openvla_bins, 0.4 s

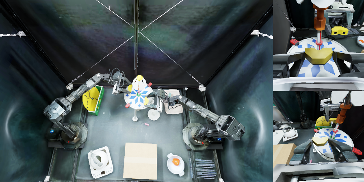R 63 69 1031, -95 6 29, 8 -90 43, 54. L -44 -18 1053, 91 32 26, -18 87 -46, 54. Camera 1250, 1 -43 -90

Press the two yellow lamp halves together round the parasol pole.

130 103 132 127 132 138 48 135 131 130 128 128 128 49
